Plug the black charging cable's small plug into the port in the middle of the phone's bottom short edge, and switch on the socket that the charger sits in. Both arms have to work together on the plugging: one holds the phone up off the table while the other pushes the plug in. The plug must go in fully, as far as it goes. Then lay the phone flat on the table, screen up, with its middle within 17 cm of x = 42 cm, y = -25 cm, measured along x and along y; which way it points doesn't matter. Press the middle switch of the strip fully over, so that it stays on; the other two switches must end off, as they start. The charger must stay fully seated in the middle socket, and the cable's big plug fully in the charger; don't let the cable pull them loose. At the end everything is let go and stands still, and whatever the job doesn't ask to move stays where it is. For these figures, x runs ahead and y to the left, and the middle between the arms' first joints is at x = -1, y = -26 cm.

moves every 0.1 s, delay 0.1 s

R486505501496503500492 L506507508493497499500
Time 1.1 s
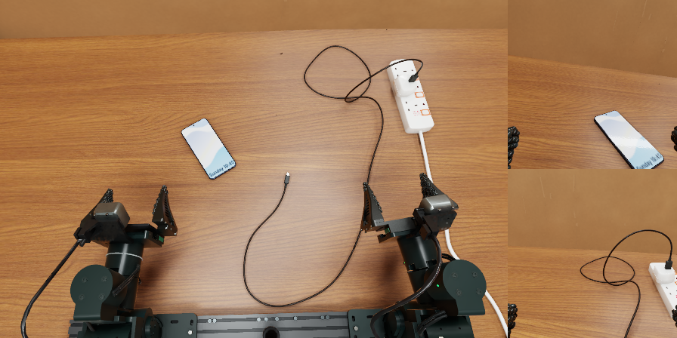C569 R567646300481503598598501519098 L450650295500509600599485502099

R472511503491506500492 L513513516485495497500
R482509504492509500500 L508512514486493498500
R495506507492519500491 L501503516488488497500
R493497508494522502491 L502497519489486496500
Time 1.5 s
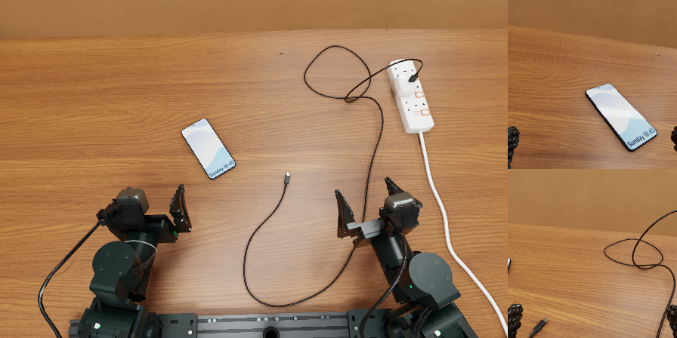C569 R555653299475514596597500525089 L456658299502527596599485503099

R493496506495518502500 L503495517492489496500
R494493508496520503491 L504498518491488496500
R486490508496520505491 L507500521489488496500
R485489507497516505495 L507496519492490496500
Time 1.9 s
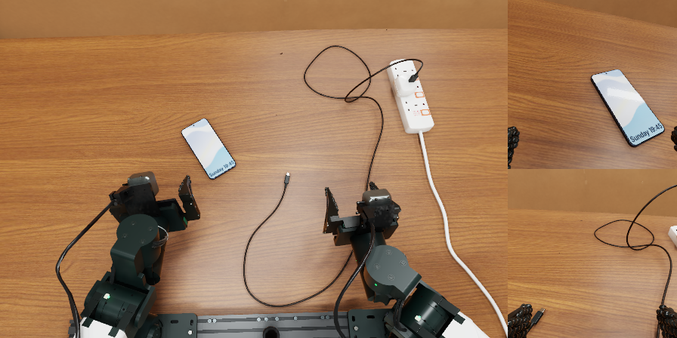C569 R548658300487526596599497514076 L459662304495543590598484513099

R483490508497516507491 L507501518490489496500
R477494508496516506491 L510503520487489495500
R478490507498513508495 L510496520492491495500
R475493507498514509491 L512500520491491495500
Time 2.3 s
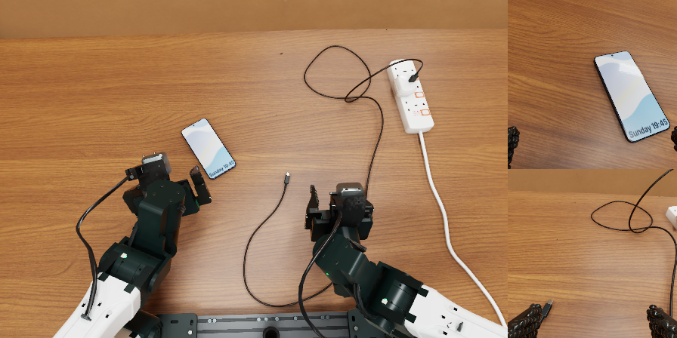C569 R541661301498536593600494504066 L462667309489560580596486524099

R470494507497514509491 L514502521489490495500
R471490508499512510495 L513499521492492495500
R469495507498512510490 L514501522491491495500
R465495508497513510491 L516504522487491495500
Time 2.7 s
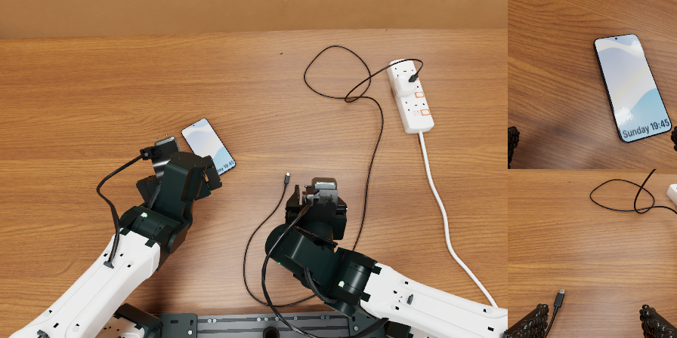C569 R533664302508545589600492495055 L465671314485572568594489533099

R469495508499510509500 L515503520491493495500
R470502511500510511492 L518505521491493494500
R471511512498510508492 L520507522487492494500
R475510510498508506495 L518505521490494495500
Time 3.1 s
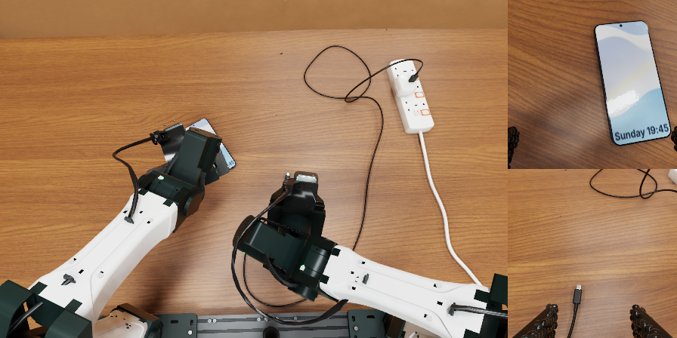C569 R525667304515551584599494486043 L469674319481582553591493542099

R484514512500505507500 L518506520491493494500
R491514514502504507500 L517505517490493494500
R495519514501503503500 L518507520490493495500
R501516509 L513505515494495495500
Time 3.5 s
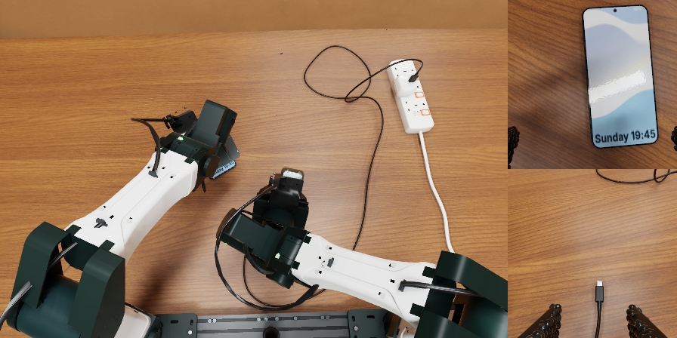C569 R520672306516554583598499482040 L473677323481589541588497547099

R504515508 L510503513495496496500
R505514508 L509502511495496497500
R507516508 L510503513495496497500
R507515506499500496500 L508504511495496497500
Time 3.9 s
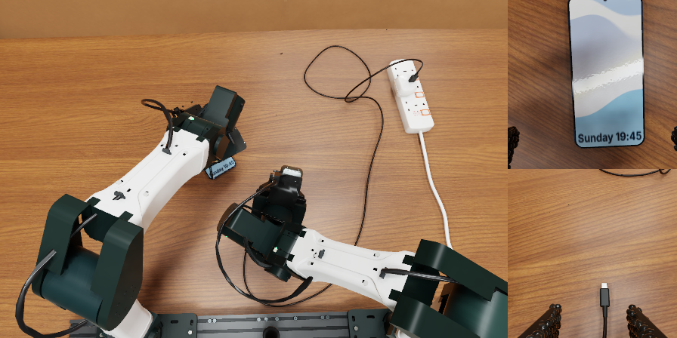C569 R519677309516554583598502480040 L477679326483593531586499551099

R506513505499500497500 L507503510496497498500
R505511505500500497500 L505503510497497498500
R505511505500500497500 L504503510497497498500
R506512505500500496500 L504503509496496498500
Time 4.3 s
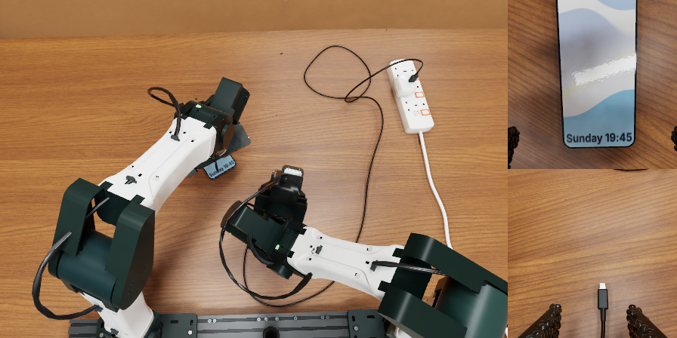C569 R520680311515554583598502480040 L479681328484595526585500552099

R506510504499501496500 L503502508497496499500
R505507503499501497500 L501501507499497499500
R504504502 L500500506
R504503502 L499500505
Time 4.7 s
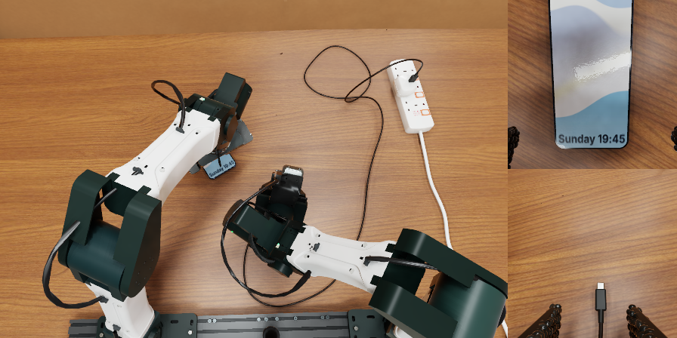C569 R521682311516555582598501481040 L480681329484596523584501554099

R504503502 L499500505
R504503502 L499500505
R504503502 L499500505
R504503502 L499500505
R504503502 L499500505
R503502502 L499500505
R502501501 L499500505
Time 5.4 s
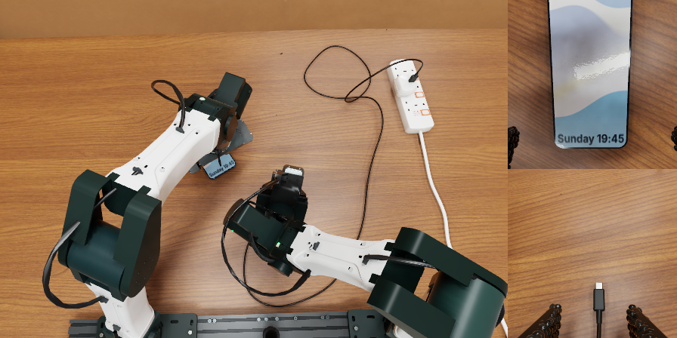C569 R521683311517555582598500480040 L480681330485596523584501554099

L498501504
L499501502
hold
hold
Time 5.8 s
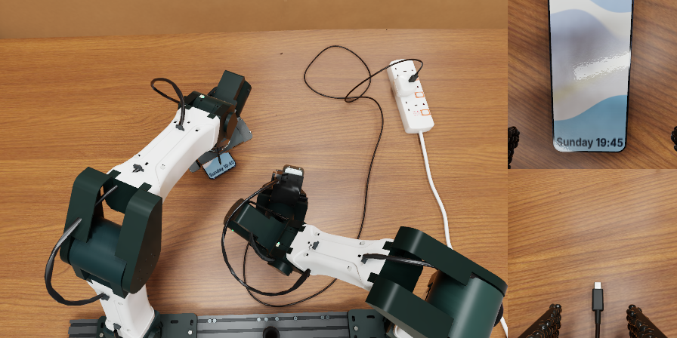C569 R521684311517555582598499480040 L480682330484596522584501555099

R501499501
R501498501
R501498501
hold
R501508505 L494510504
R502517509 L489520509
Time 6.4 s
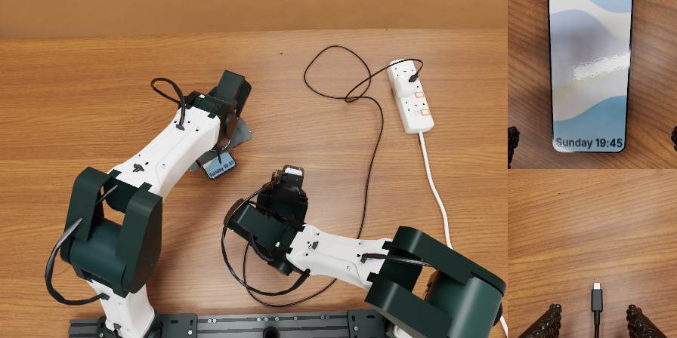C569 R521683312517554582598500480040 L480682331484596522583501555099

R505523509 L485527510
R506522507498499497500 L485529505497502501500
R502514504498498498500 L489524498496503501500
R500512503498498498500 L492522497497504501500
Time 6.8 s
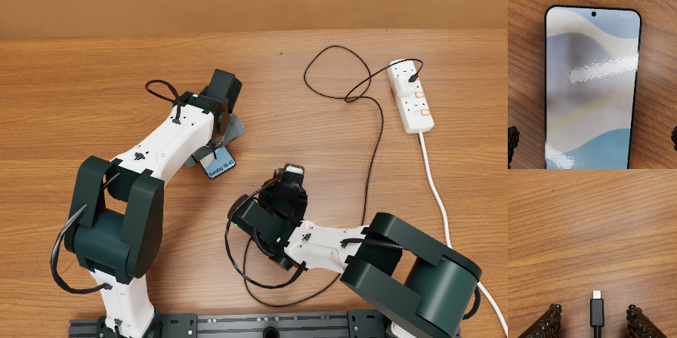C569 R523689315518553583598500479040 L476687336485596524582499558099

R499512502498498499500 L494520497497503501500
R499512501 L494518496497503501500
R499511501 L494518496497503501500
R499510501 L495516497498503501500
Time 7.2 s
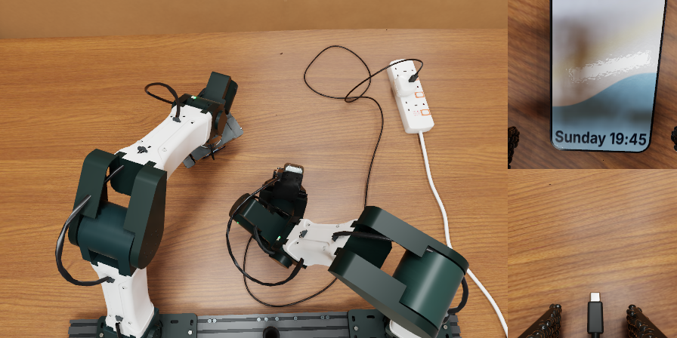C569 R523692317519553583598499479040 L475691337485596524582499558099

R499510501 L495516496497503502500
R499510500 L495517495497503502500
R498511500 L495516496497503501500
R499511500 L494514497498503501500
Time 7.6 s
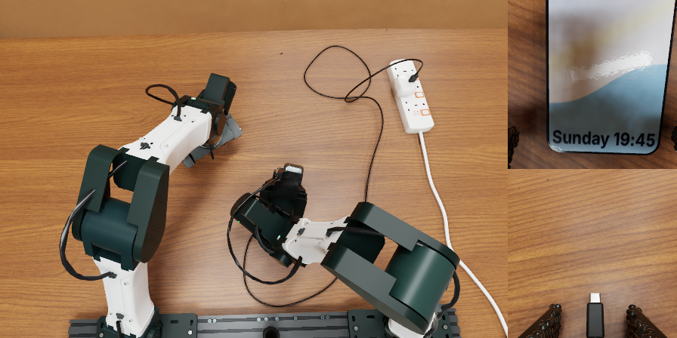C569 R523694317519552583598499479040 L474694338485596523582499557099

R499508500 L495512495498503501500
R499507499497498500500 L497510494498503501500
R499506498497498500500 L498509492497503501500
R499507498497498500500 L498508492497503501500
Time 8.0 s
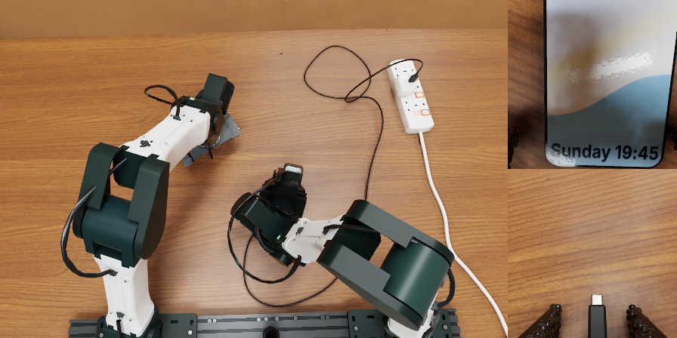C569 R523695318518552583598499479040 L473696339485596524582499557099

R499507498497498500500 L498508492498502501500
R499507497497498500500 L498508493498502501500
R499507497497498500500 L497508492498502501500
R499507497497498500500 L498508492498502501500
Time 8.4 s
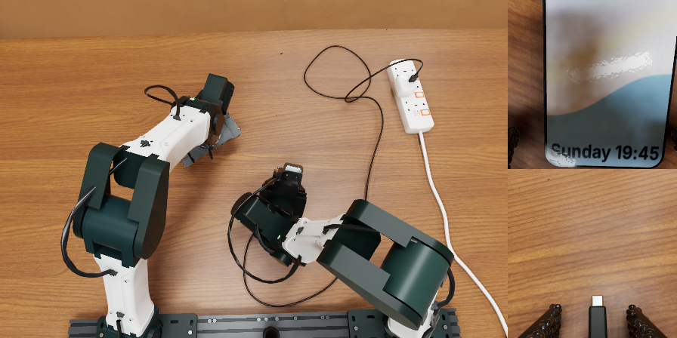C569 R523695318518552584598499479040 L473696339485596524582499557099

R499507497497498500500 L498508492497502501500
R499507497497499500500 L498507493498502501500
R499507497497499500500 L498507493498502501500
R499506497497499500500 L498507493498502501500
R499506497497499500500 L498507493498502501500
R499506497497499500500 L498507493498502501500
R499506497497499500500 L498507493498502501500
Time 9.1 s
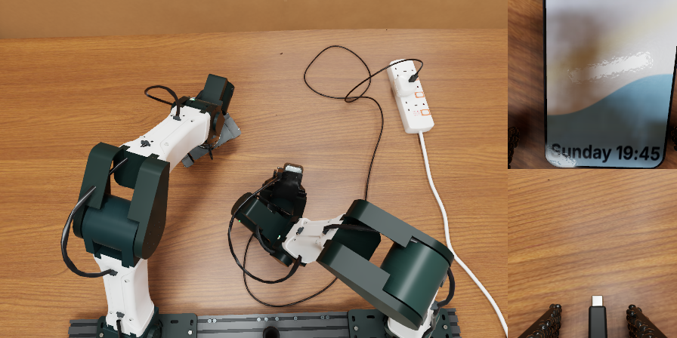C569 R523695318518552584598499479040 L473696339485596524582499557099

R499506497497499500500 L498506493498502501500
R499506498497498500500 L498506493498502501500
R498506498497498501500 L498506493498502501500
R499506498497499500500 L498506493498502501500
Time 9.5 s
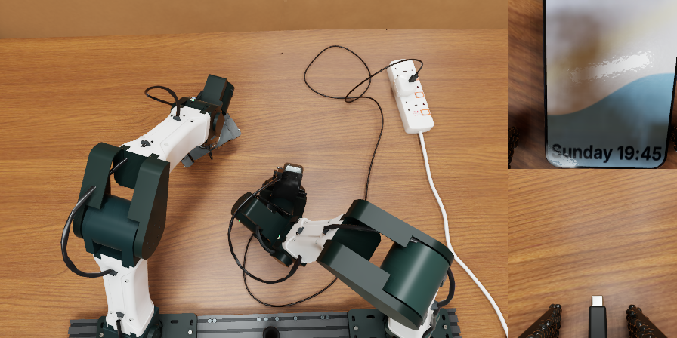C569 R523695318518552584598499479040 L473696339485596523583499556099

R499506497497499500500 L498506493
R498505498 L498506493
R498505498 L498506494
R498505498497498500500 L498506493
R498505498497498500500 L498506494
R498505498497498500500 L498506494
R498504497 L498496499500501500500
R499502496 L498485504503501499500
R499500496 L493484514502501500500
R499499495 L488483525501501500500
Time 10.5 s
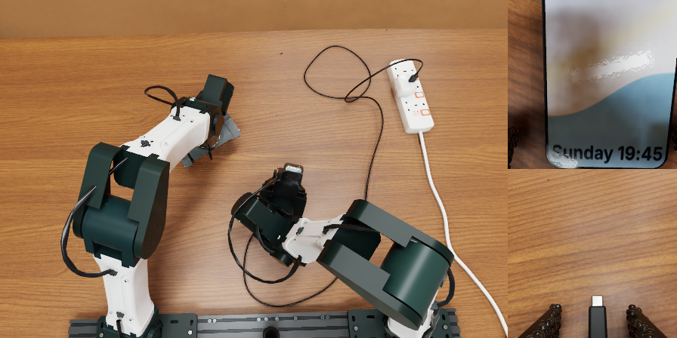C569 R523695318518552584598499479040 L473696339485596523583500556099

R499498495 L487484534501502500500
R498497495 L489492532500503500500
R497497495 L494498519498503500500
R497498496 L496501515499503500500
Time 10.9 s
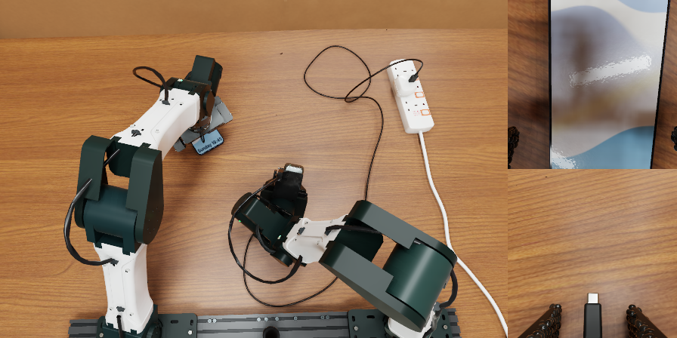C569 R524695317519553583598498479040 L468693348484596523582500557099

R498498496 L497502514
R498498497 L497501513
R498500497 L497502511
R498501497 L498502511
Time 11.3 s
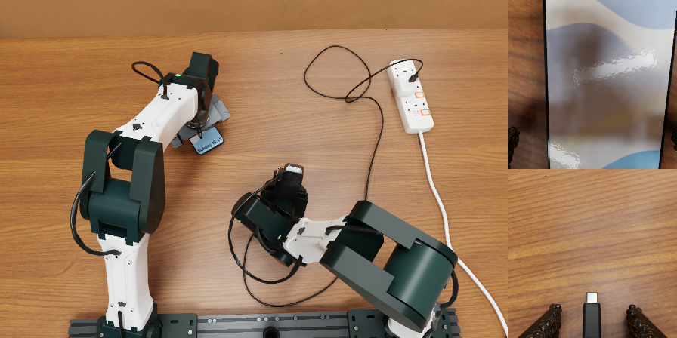C569 R524695317519553583598498479040 L466695350484597521583502556099

R498501497 L499502511
R499503497 L499502512
R499504497 L499503512
R498505497 L498504511
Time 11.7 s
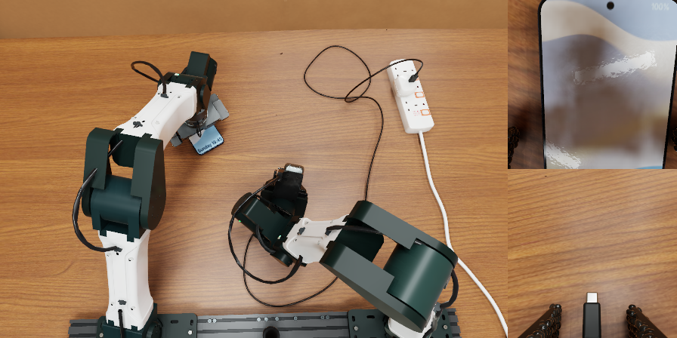C569 R524695317519553583598498479040 L466696352485597521583501555099

R498505497 L498504508
R498505497 L499504505
R499505497 L499504504
R498505497 L499504504
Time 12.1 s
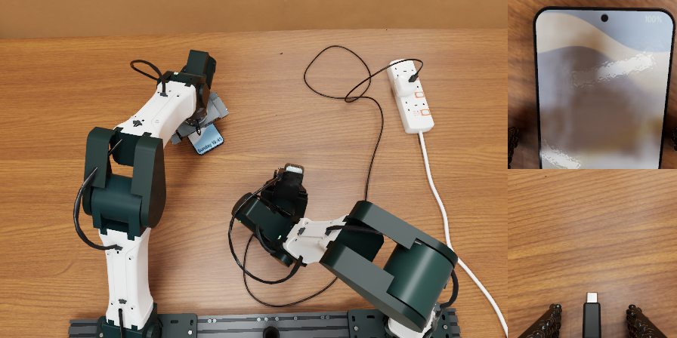C569 R524695317519553583598498479040 L465696353485596522583500555099

R499504497 L499504504
R499504497 L499504504
R499504497 L499504503
R499504497 L500504501
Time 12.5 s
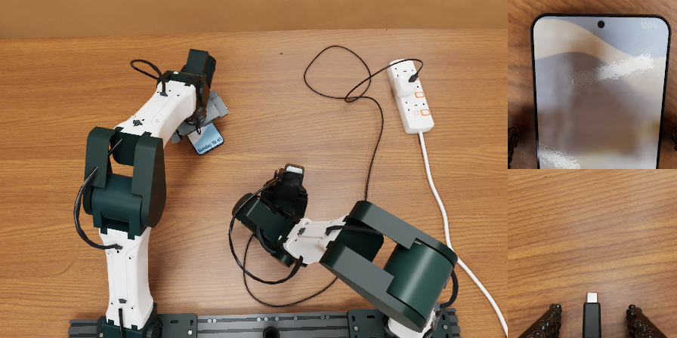C569 R524695317518553583598498479040 L465696354485596523584500555099

R499504497 L500504499
R499504497 L500504499
R499504498 L500504499
R500504498 L500504499
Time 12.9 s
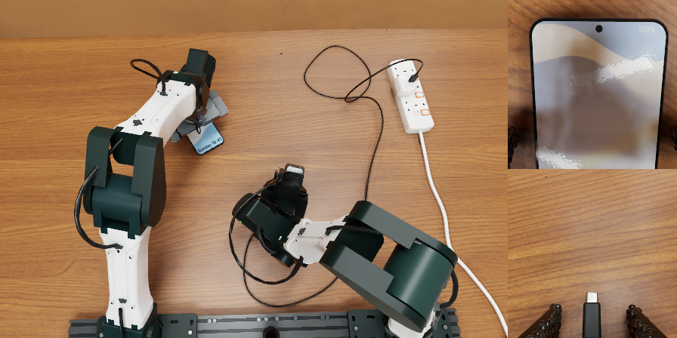C569 R524695317518553583598499479040 L465696354485596523584500555099

R500504498 L500504498
R500504498 L500504498
R500504498 L500504498
R500504498 L500504498
R500503498 L500504498
R500503498 L500504499
R500502498499500500460 L500502498498500500460
R500500498499500500460 L500501499498500500460
R502499498499500499485 L501501498499500500460
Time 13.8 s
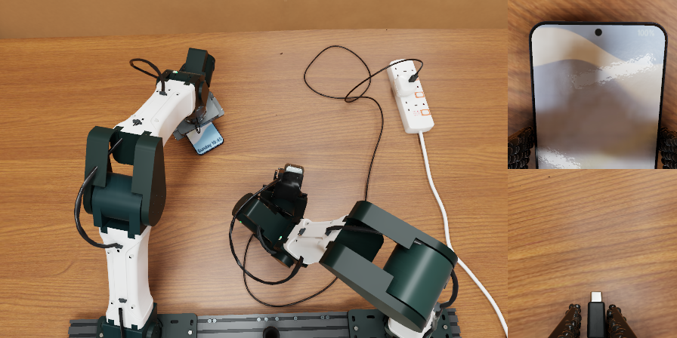C569 R523695317517553583598500480013 L465696355485596523584500555077

R502499499499500499492 L501501497499500500460
R499485501502501503492 L502493498500500500460
R495470504505501507492 L502486500502500499460
R493464505506501508492 L502483501503500499490
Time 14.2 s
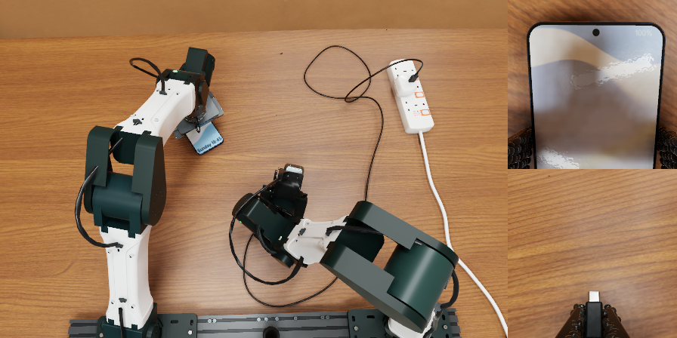C569 R523695317516554583598500481010 L465696355485596523584500555076

R490453510510498511492 L502474502505500499490
R488442513514496512492 L503465504507500498490
R490447512513490508492 L504456505509500498490
R494457510510485502492 L505447506511499497490
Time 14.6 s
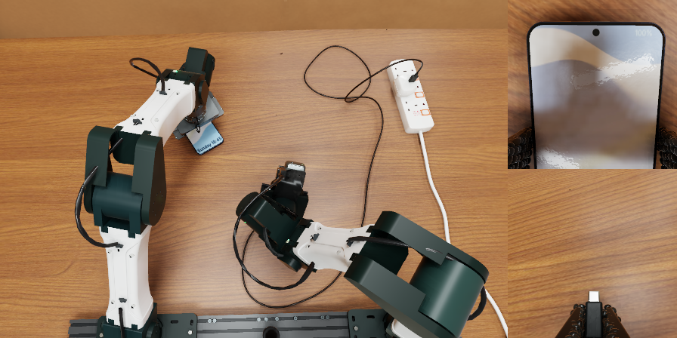C569 R520688317505553585599511487010 L465696355485596523584500555076

R498468507507482496492 L510445500510497498490
R497472506507479495492 L515447493509494498490
R494470506508478495492 L518455486507491499490
R494471506507477495492 L522462481506490500490
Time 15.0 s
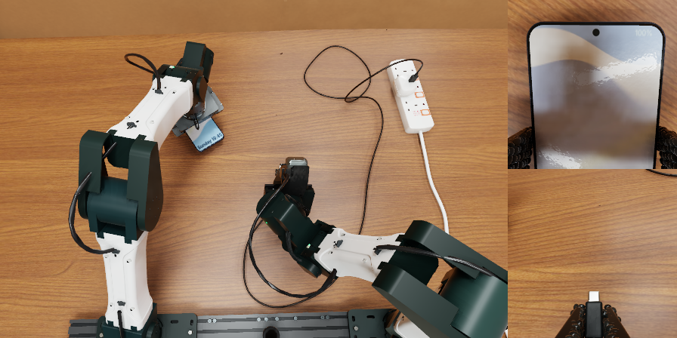C569 R519683317488550586599511508010 L466690354486596525582497557076

R493470506507477495492 L523465478505489500490
R492469506508477497492 L520465478505488500490
R491468506509476498492 L518464479505487501490
R491469505509476498492 L517463480506486501490
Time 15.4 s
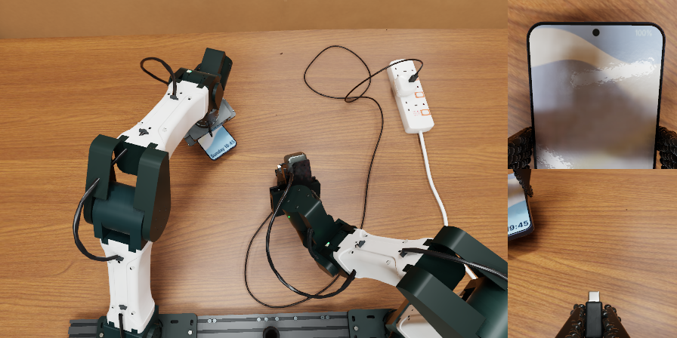C569 R518681317470551581595506532010 L473689347484597520578500563076

R490469505509475498492 L518464481506486501490
R489468504509475498492 L518465481507487500490
R490468504509475498492 L518465480507487500490
R490468503510475499492 L518465479506487500490
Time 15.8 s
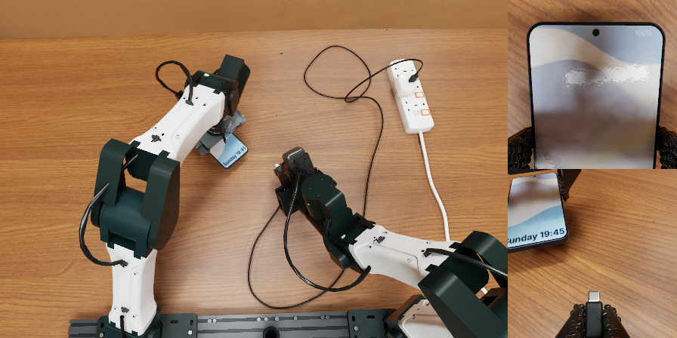C569 R518679317453552571584502554010 L479687340481597516571502570076

R489466505510474500492 L518466479506487501490
R489464506511475500492 L518467480506487500490
R488462509512481501492 L513467489508490500490
R487465510512487503491 L509467493509491500490
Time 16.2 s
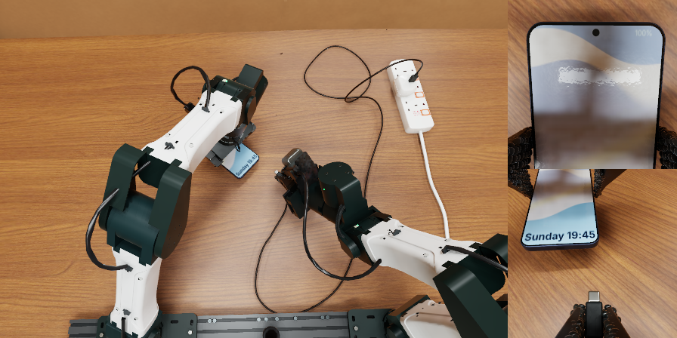C569 R518680314439556556568501573010 L485687333478597511564506576076

R490473509509492503491 L507466496509493499490
R494479509507496502491 L507466496508494500490
R496482510506499502491 L507466496508495499490
R497484511505500501491 L508466498509496499490
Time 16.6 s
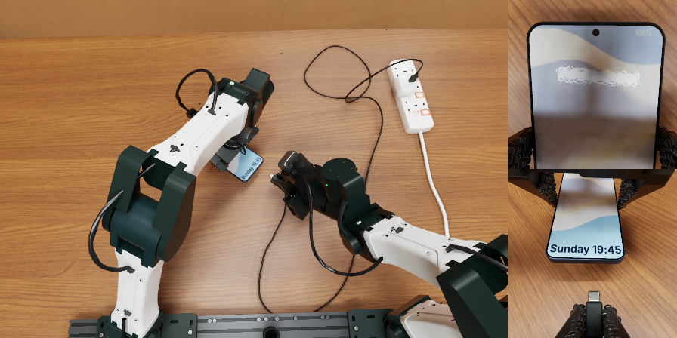C569 R516679312432554549560501580010 L486686331477597509560507580076

R498487511504500501491 L507466500509497499490
R499489511504501501491 L507466499509497499490
R499489511504501501491 L507466499509497499490
R500488512505501501491 L507466500509497499490
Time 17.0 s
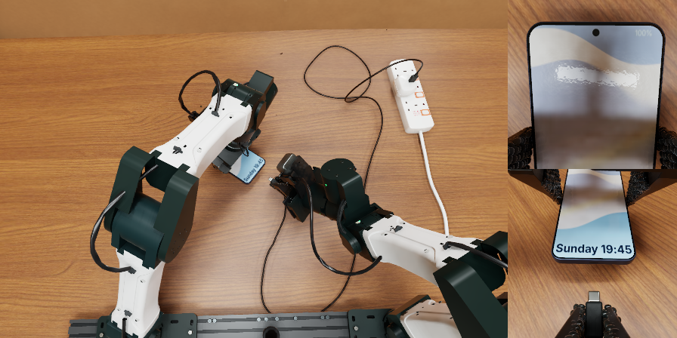C569 R515681310431556546557503582010 L488686329476597508558508581076

R500486513505502501491 L506466500509498499490
R500485514506502501491 L505467502509498499490
R500483514506503501491 L504467503509499499490
R500484514506503501491 L504467503509499499490
